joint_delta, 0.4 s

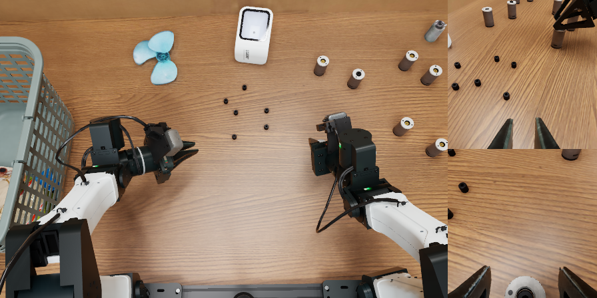R joints 13 82 25 18 -1 0, 343 -174 72, 74 17 -65, 23 -97 0, 47. L joints 5 89 36 0 63 51, 310 123 126, 34 -87 -37, -93 -37 2, 13. Camera 33 29 902, 33 3 -94, -1 -100 -4

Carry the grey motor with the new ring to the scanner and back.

R498546469551499499501 L500500500500500500499
